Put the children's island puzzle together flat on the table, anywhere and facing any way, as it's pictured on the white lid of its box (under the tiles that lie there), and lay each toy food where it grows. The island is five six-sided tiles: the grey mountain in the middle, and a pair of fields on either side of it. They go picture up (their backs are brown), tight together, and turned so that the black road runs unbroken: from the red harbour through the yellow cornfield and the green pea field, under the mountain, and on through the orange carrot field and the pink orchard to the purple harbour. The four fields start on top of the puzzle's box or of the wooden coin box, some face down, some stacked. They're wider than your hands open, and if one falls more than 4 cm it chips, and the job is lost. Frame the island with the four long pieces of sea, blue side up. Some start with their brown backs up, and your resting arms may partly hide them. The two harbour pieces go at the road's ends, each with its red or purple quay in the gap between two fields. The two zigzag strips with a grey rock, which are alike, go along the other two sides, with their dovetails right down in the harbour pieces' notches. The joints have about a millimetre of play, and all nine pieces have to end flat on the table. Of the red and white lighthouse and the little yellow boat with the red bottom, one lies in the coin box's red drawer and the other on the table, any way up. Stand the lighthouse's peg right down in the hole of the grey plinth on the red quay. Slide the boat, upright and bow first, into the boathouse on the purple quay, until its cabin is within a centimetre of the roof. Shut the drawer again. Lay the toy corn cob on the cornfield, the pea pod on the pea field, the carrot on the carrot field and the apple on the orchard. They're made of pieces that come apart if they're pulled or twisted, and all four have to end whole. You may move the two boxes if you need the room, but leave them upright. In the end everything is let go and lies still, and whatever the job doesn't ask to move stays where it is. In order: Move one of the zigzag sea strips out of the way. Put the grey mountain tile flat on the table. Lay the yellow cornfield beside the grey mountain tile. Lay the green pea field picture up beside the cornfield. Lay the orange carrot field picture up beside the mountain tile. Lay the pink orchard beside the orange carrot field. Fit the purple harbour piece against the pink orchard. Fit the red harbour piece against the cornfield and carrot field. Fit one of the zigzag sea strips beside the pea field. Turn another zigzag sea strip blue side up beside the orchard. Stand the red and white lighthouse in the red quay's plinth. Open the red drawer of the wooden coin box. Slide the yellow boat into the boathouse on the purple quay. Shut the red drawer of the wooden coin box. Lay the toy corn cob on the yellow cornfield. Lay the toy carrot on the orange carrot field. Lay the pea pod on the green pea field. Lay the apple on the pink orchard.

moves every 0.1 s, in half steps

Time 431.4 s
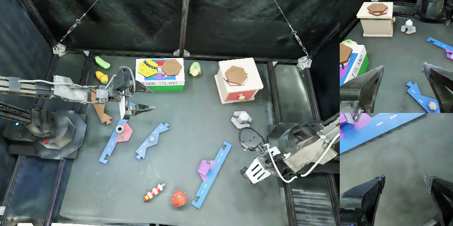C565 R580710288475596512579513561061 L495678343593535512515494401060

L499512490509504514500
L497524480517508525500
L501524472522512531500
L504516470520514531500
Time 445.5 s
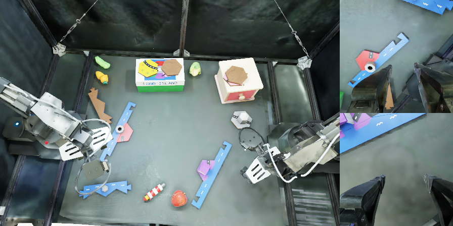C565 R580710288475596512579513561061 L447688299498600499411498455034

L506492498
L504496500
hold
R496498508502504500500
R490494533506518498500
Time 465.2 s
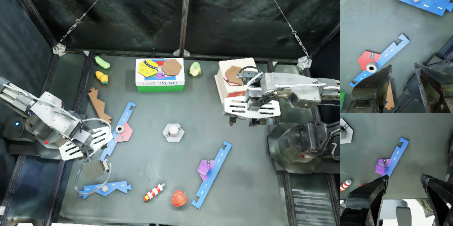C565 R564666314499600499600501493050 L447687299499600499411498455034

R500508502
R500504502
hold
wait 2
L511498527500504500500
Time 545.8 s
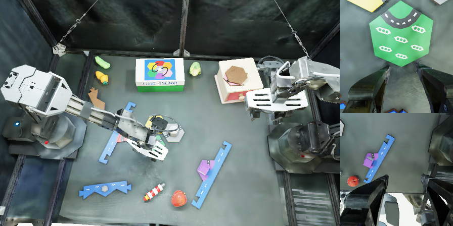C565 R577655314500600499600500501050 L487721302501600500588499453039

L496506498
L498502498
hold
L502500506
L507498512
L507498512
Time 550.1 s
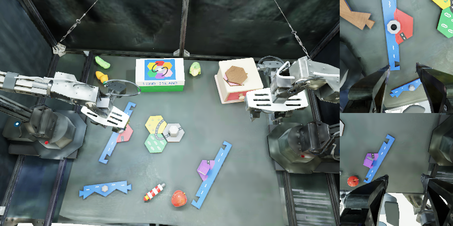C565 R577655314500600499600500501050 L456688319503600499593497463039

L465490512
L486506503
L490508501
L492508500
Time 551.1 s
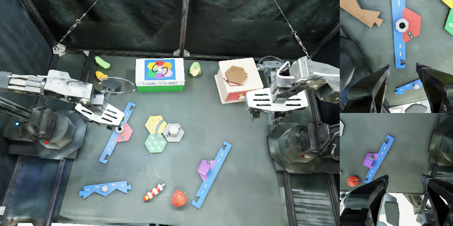C565 R577655314500600499600500501050 L452687320501600500593499464039

hold
R501504510500484500500
R499510522500470500500
R499508522500476500500
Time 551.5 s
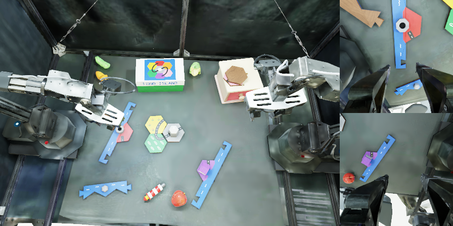C565 R577655316499600499599501512050 L452687320501600500593499464039

R501512526500474498500
R501514528500466498500
R501514522500476498500
R501514524500474498500
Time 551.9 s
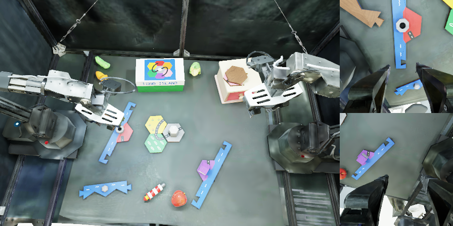C565 R576656320499600499595502530050 L452687320501600500593499464039

R501516526500466498500
R503514522500474498500
R503514522500474496500
R501514526500466496500
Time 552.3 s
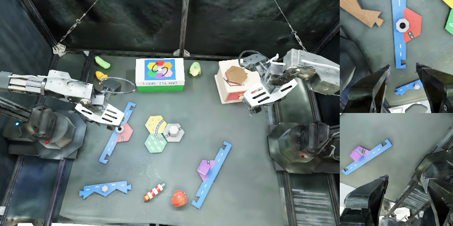C565 R576657324499600498588501548050 L452687320501600500593499464039

R501512522500474498500
R501512524500474498500
R501514528500468498500
R501512520498476498500
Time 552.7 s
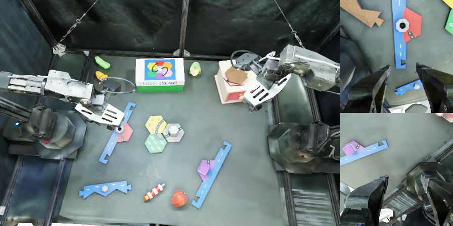C565 R576659328500600498577501564050 L452687320501600500593499464039

R501512522498474498495
R501514526500466498495
R501510520500474498500
R501512522500474500500
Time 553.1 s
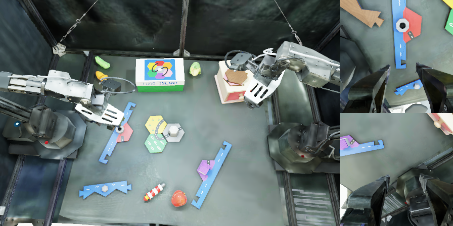C565 R576660332501600498564501577046 L452687320501600500593499464039

R501512526498466500500
R502514530498460498500
R502514532498458498500
R500514530498458500500
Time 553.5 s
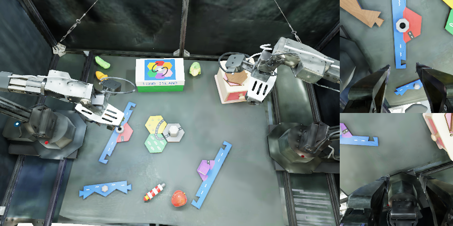C565 R576662337502600497542502591046 L452687320501600500593499464039

R500514532498458500500
R500512532498458500500
R500512530498458500500
R500510530498458502500
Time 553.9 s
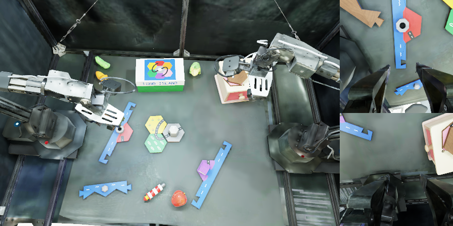C565 R576665342503600497515503599046 L452687320501600500593499464039

R498510530500458502500
R498510532500458502495
R498508532498458502495
R498508532498458500500
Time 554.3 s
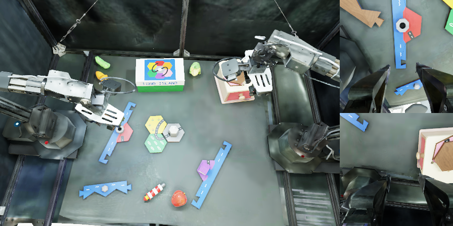C565 R576667347503600497487504599042 L452687320501600500593499464039

R498508530498458502500
R498508530500458502500
R498506530500458502500
R498506532500458502500
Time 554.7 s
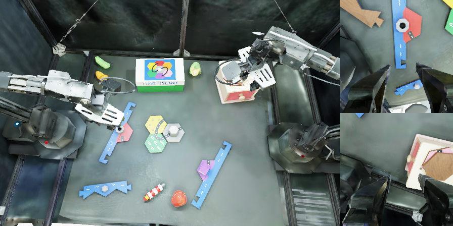C565 R576669352504600497460505591042 L452687320501600500593499464039

R498506532498458502500
R498506532498458504500
R498506532500458504500
R498506530500458504500
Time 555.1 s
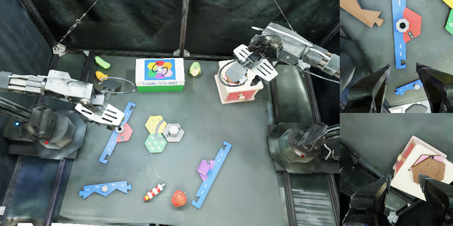C565 R576670358503600497436504576042 L452687320501600500593499464039

R497508528500458502500
R498506530500458502495
R498506530500458502495
R500506530500458502500
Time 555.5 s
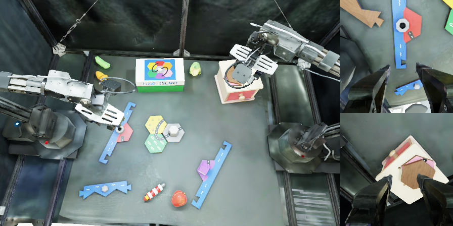C565 R576672363503600497417504556037 L452687320501600500593499464039

R500506532500458502500
R500506532500456502500
R500506530500458502500
R501502520500474502500
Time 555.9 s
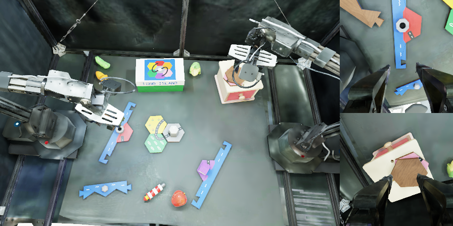C565 R576674368503600498405503532037 L452687320501600500593499464039

R501502518500476502500
R499502520500474502500
R499502520500474502500
R499502518500476502500
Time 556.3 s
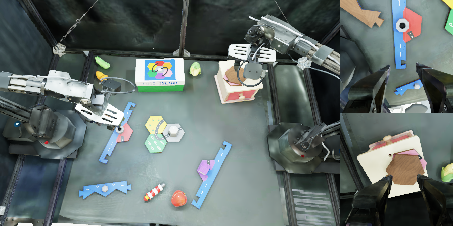C565 R576675371503600498401503516037 L452687320501600500593499464039

R499502516500476502500
R499500516500478502500
R501500516500480502500
R501500514500482502500
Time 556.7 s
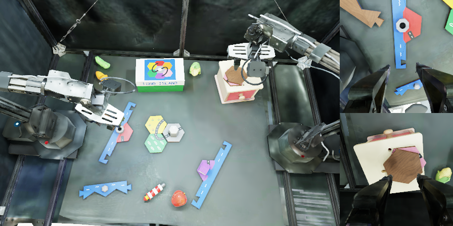C565 R576676373502600498400502501037 L452687320501600500593499464039

R501500512500484502500
R499498510500486502500
R499498510500486502500
R499498510500488502500
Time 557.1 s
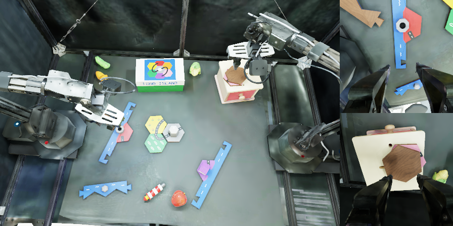C565 R576677375502600498400502492037 L452687320501600500593499464039

R500498508500488502500
R500498506500492502500
R500498506500492502495
R498498508500490502495
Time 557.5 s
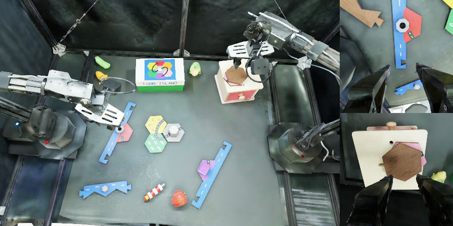C565 R576677376502600498401502485034 L452687320501600500593499464039

R499498510500488502500
R501496510502488502500
R500498508502488502500
R501498510500486502500
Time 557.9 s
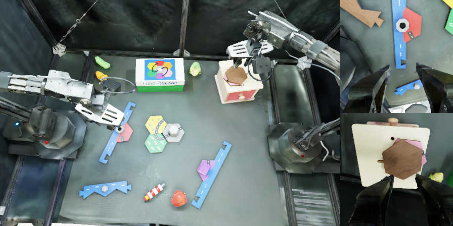C565 R575677378501600499403501477033 L452687320501600500593499464039

R501498510500486500500
R502496506500492500500
R500494502
R502494502
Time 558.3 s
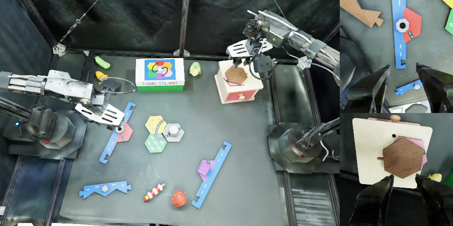C565 R575678379501600499404501473033 L452687320501600500593499464039

R502494502
R502494502
R502496500
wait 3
R499504510
R495512518
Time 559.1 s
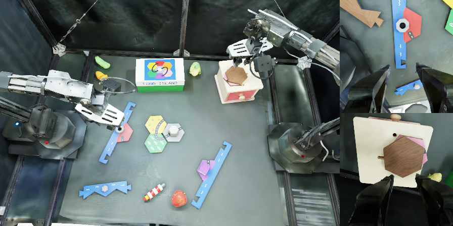C565 R575678380501600499404501473033 L452687320501600500593499464039

R493520524
R491524526
R491524528500500500500
R493518522
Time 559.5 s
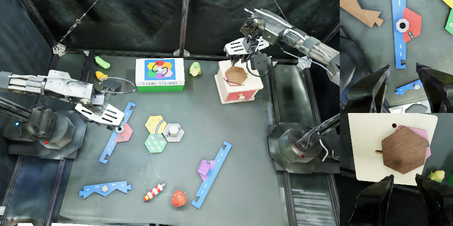C565 R574681384501600499404501473033 L452687320501600500593499464039

R493518520
R493520522502500500500
R493520524
R493520522
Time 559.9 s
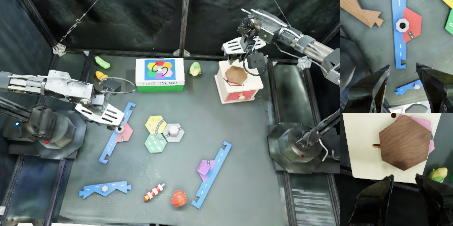C565 R573684388501600500404501473033 L452687320501600500593499464039

R493518520
R493516518
R493514516
R497510510
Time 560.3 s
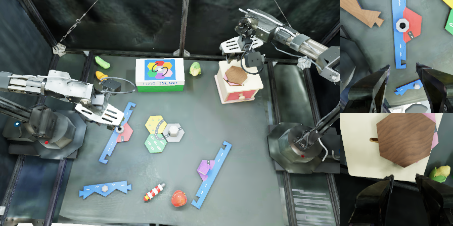C565 R572686390501600500404501473033 L452687320501600500593499464039

R498512508
R498514506
R498514506
R498514504
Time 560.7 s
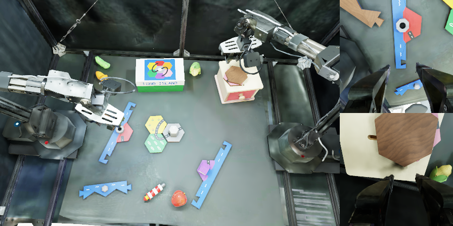C565 R572688392501600501404501473033 L452687320501600500593499464039

R500516502
R500516500
R500518500
R502518498
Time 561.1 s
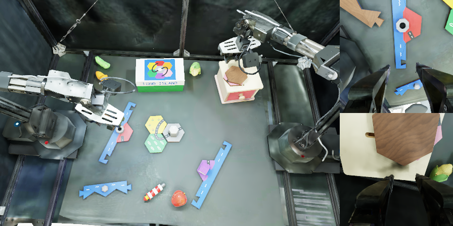C565 R571689393500600501404500473033 L452687320501600500593499464039

R502518498
R502518498
R504518498
R504516496
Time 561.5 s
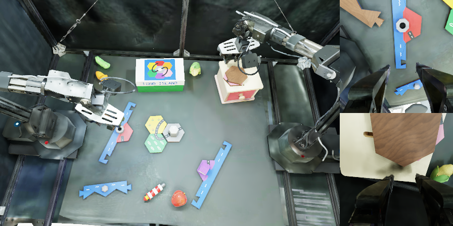C565 R571690393500600501404500473033 L452687320501600500593499464039

R504516496
R504516494
R504516494
R504518494
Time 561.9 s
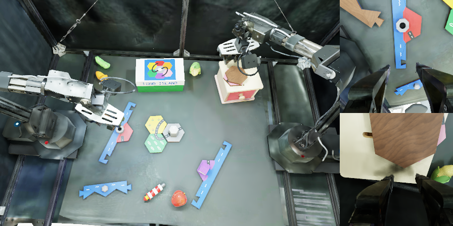C565 R571691393500600501404500473033 L452687320501600500593499464039

R504518494
R504516496
R504514496
R504510494
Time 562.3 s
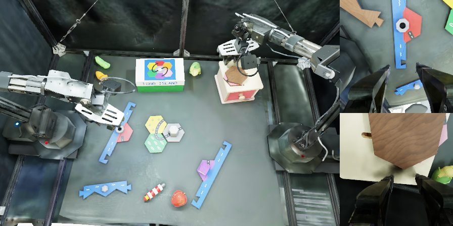C565 R571692393500600501404500473033 L452687320501600500593499464039

R504510494
R504510494
R502508496
R502504498
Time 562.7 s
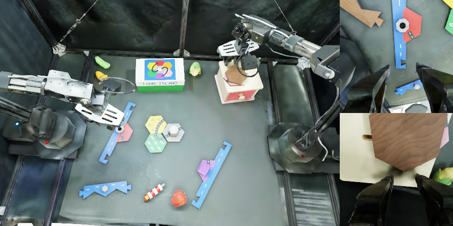C565 R572693393501600501404501473033 L452687320501600500593499464039

hold
R500504498
R502504498
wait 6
R502500492
R503498486
R503498486
R505496484
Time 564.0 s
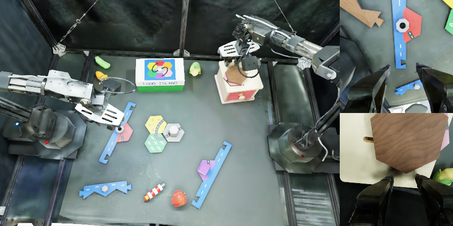C565 R572693392500600501404501473033 L452687320501600500593499464039

R505494482
R503494482
R501494482
R499494480
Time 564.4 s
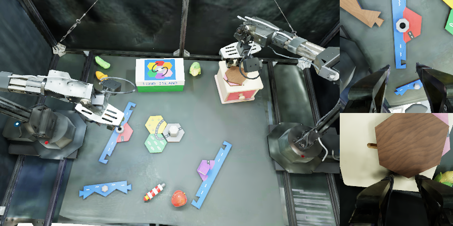C565 R574693390501600501404501473033 L452687320501600500593499464039

R497494480
R495494482
R493494482
R493494482
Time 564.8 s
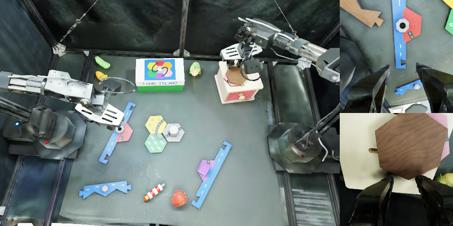C565 R574693389501600501404501473033 L452687320501600500593499464039

R493496480
R493494480
R493494480
R493494480
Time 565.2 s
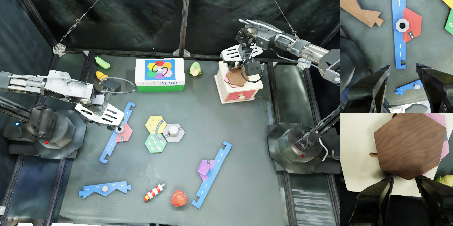C565 R575693387501600501404501474033 L452687320501600500593499464039

R493494482
R491494482
R491494482
R491494482
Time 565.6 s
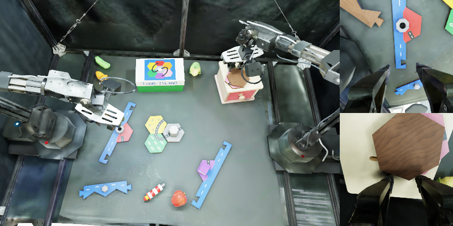C565 R575693386501600501404501474033 L452687320501600500593499464039

R491494482
R493494486
R491494488
R491494490
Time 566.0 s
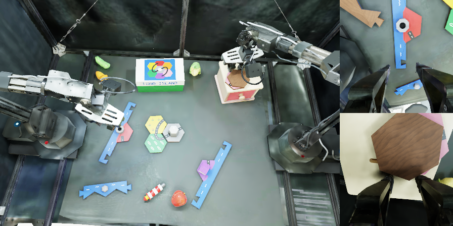C565 R575693385501600501404501474033 L452687320501600500593499464039

R491494490
R491494490
R492496492
R494496496
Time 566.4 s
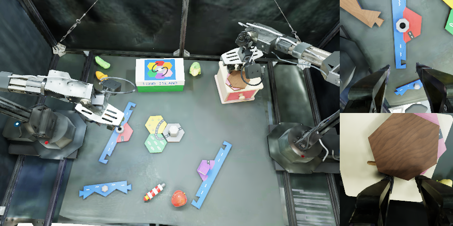C565 R574693383501600500404501473033 L452687320501600500593499464039

R498496500
R500496502
R500496502
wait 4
R501496510
R499490516
R497486522
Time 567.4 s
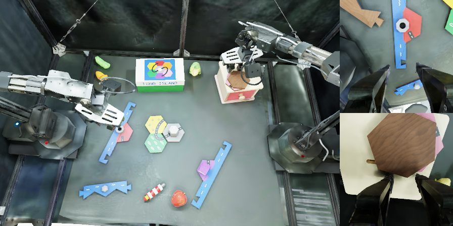C565 R573692384501600501404501473033 L452687320501600500593499464039

R497488526
R501496518
R502502508
R504504502
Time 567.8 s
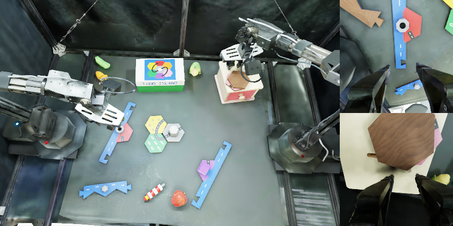C565 R573690385501600501404501473033 L452687320501600500593499464039

R502504502
R504504498
R504504494
R504502494
R504502494
R502502496
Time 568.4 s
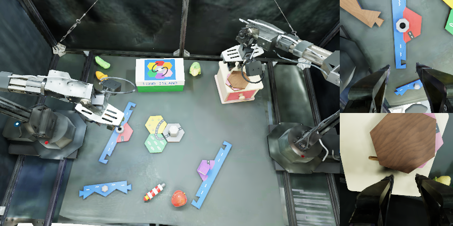C565 R574690384501600500404501473033 L452687320501600500593499464039

hold
hold
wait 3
R502500492
R501500486
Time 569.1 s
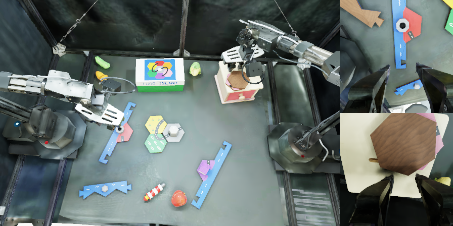C565 R574691383501600500404501473033 L452687320501600500593499464039

R501498484
R501500484
R501500490
R501500490
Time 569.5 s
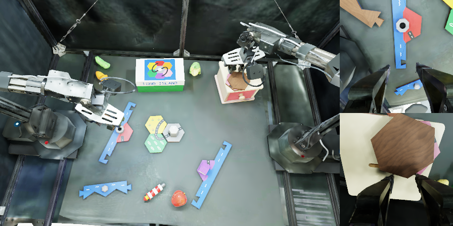C565 R574691381501600500404501473033 L452687320501600500593499464039

R501500490
R501500488
R499500488
R499502490
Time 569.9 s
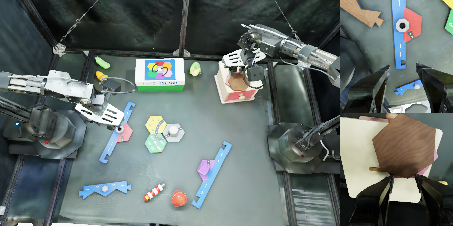C565 R574690379501600500404501473033 L452687320501600500593499464039

R501502490
R502502492
R502502492
R501502490
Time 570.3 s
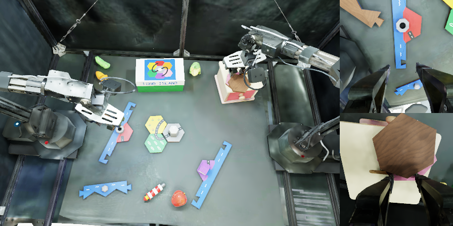C565 R575690378501600501404501473033 L452687320501600500593499464039

R501502490
R501502490
R500502494
R500504494
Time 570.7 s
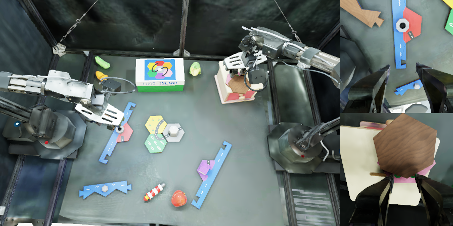C565 R575690376501600501404501473033 L452687320501600500593499464039

R500504492
R501502490
R501504490
R502504494
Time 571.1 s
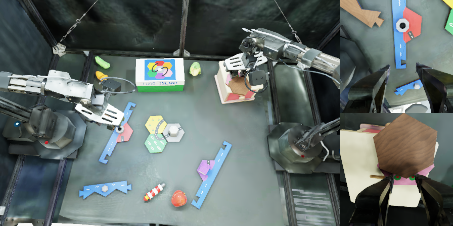C565 R575690375501600501404501473033 L452687320501600500593499464039

R500504496
R500502498
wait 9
R498502502
R498500506
R496502508
R497500512
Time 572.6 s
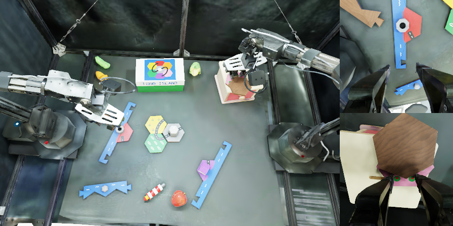C565 R575691375501600500404501473033 L452687320501600500593499464039

R499492512
R501484510
R500480508
R500478508
